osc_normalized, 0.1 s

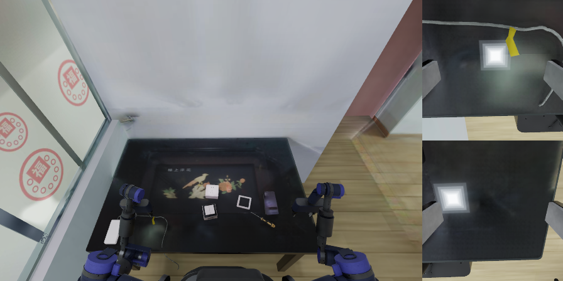R 415 -476 114, 1 -1 -100, -3 -100 1, 90. L 413 466 119, 1 -2 -100, -2 -100 2, 90. Camera -83 25 1316, 67 3 -74, 1 -100 -3

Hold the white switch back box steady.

[-0.001, 0.001, -0.002, -0.002, 0.001, 0.002, -0.99, 0.024, -0.045, -0.010, 0.027, -0.008, 0.013, -0.99]
